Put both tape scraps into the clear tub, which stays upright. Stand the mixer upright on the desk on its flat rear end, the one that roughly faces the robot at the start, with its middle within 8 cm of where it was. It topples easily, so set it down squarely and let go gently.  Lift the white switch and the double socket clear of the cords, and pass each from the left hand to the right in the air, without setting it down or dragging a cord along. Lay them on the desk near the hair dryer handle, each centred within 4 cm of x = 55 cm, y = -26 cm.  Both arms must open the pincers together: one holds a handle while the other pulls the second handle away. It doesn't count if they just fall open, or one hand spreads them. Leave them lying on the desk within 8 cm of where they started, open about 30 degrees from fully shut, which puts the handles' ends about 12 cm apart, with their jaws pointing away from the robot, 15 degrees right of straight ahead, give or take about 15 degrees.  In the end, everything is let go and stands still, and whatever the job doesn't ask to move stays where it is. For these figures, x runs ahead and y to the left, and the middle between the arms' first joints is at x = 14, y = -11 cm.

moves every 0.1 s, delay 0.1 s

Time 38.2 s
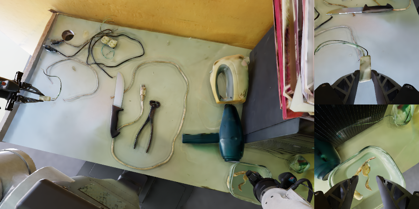C574 R585685234521595522572501431034e558547208 L385694309561579493488500401019e350612240

L532497501501504500490
L538495501501505499490
L524497500500504499490
L524498500500504500490
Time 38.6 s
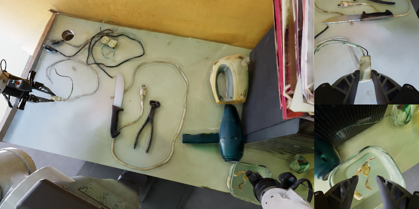C574 R585685234521595522572501431034e558547208 L396693310561579490483500401019e351614242

L532497501500504500490
L538496500500505500490
L524497500500503500490
L524497500501504499490e501504508
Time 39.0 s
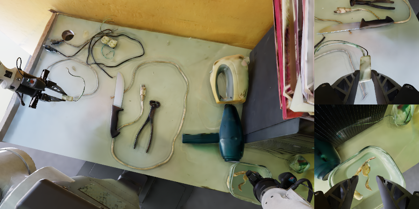C574 R585685234521595522572501431034e558547208 L408692310560579486478500402019e351613246

L532497501500504499490e502503514
L538496501500505500490
L524497500501504500490
L524497499500504499490
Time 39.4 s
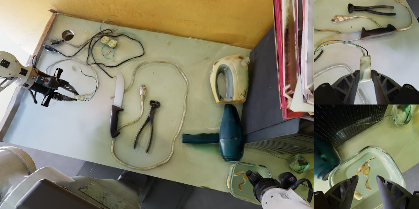C574 R585685234521595522572501431034e558547208 L420691310559579484473500404019e352613253

L531497500500504500490
L536496500500505500490
L523497499500503499490
L523498499500503500490
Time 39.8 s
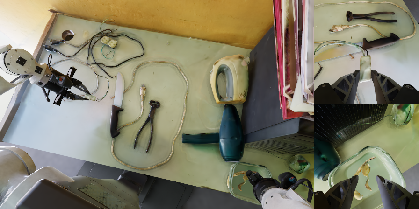C574 R585685234521595522572501431034e558547208 L431691310559579480468500405019e353610262

L532498500500504500490
L537496500500506500490
L522498499500503500490
L521498499500503500490
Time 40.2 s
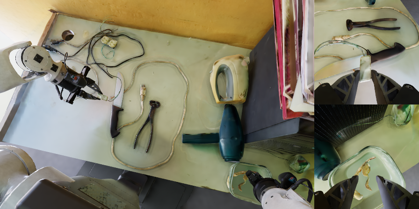C574 R585685234521595522572501431034e558547208 L443690311558579477463500407019e358604273

L530498499500504500490
L535497500500505500490
L521499498499503500490
L521499500500503500490
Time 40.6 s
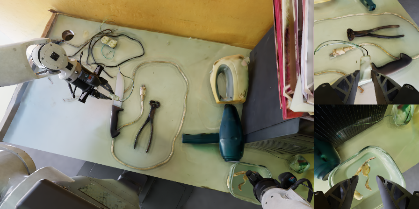C574 R585685234521595522572501431034e558547208 L455689311557578474458500409019e365599284

L530499501500504500490
L534497501500505500490
L522498500
L518499501500502500490
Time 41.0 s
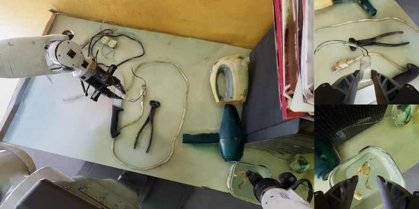C574 R585685234521595522572501431034e558547208 L466688311555578471454500411019e374595293

L518499501500502500490e520491514
L517498501500502500490e519490513
L512499501500502500490
L511499501
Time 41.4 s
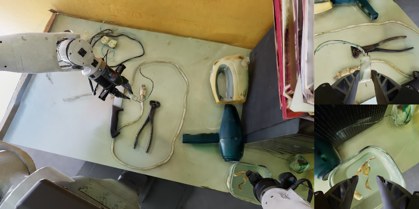C574 R585685234521595522572501431034e558547208 L473688311554579470451500413019e380592298

L509499500
L508499500500501500490
L507499500e510493505
L506499500e510493505
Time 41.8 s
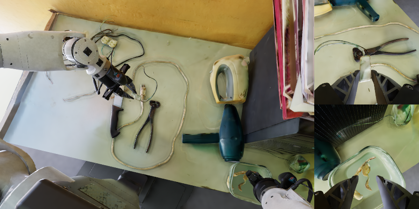C574 R585685234521595522572501431034e558547208 L477688311554578469450500413019e384591300

L505499501500501500490
L506498501
L504499500
L502499499
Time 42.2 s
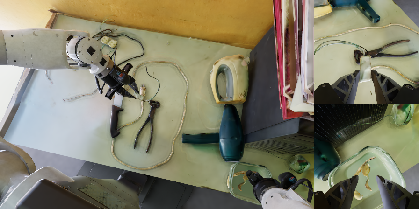C574 R585685234521595522572501431034e557547209 L479687311553578468449500414019e387590302

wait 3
R480497520503488502500e495497509
R426494554508462509500e482493531
R372495558508442517500e471494549
R379498527503451517500e475498542
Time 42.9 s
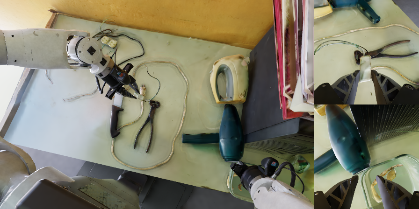C574 R565683248502594534592512462034e553545215 L479687311554578468449500414019e387590302

R441501503499478509500e489500519
R487501499499496502500
hold
hold
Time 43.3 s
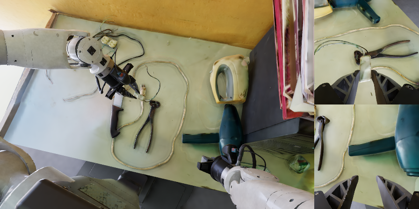C574 R542683252481593532597523491034e548545224 L479687311553578468449500414019e387590302

hold
R499501503500498500500e501501501
R495503509501492500500e502504505
R489505519502485499500e502507511
R482506529503479499500e502510516
R474507538504474499500e503513520
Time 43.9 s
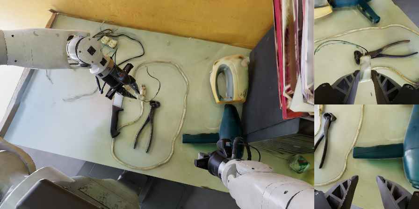C574 R539684257476592530597523507034e549547227 L479687311553578468449500414019e387590302

R467508545506471499500e503516522
R458506550508470500500e503518524
R450503552510470500500e502519524
R445499554513471501500e502520523
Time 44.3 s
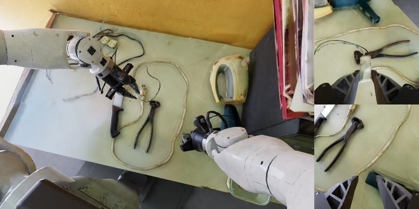C574 R524687275466590526586519548034e550553236 L479687311553578468449500414019e387590302

R441494553514474502500e502521521
R442490550513478502500e501520519
R445486545513481503500e500518517
R453485538512485503500e500516513
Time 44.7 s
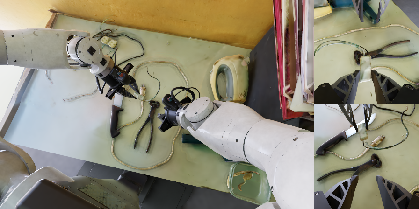C574 R501684296454584528562508578034e550561244 L479687311553578468449500414019e387590302

R465488527509490503500e501512509
R479492517506495502500e500508506
R492497507e500503502
R498499502
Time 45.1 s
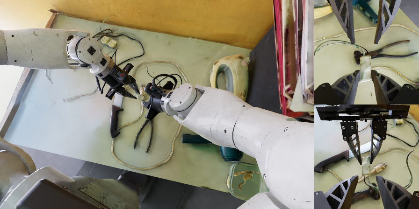C574 R488679305448579531551500586034e550565247 L479687311553578468449500414019e387590302

hold
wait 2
R496509503e500509506
R486525508e499525517
R481528507e498530519
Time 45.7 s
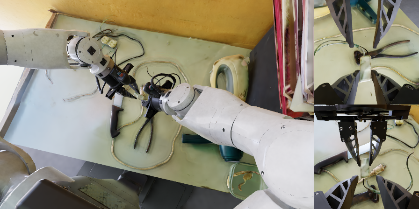C574 R487682307448579532551499586034e550567249 L479687311553578468449500414019e387590302

R488515502e499517510
R497504501
hold
hold
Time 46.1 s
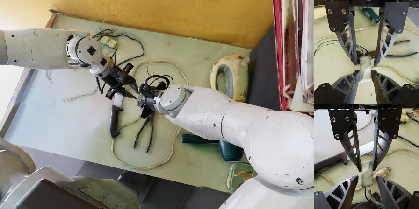C574 R483688308448579531551500586034e550574253 L479687311553578468449500414019e387590302

hold
hold
R500500500500501500465
R500500500500501500465
R499500499499500500480
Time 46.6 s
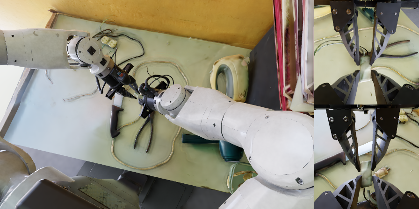C574 R483688308448579532552499586019e550574253 L479687311553578468449500414019e387590302

R499500499500500500482
R499499499500500500482
R499499499500500500482
hold
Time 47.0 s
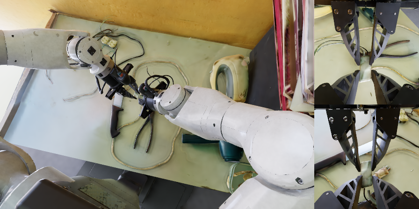C574 R483688308448579532552500585018e550574253 L479687311553578468449500414019e387590302

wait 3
L500500501500500500514
L500500501500500500511
L500500501501500500507
R502501501
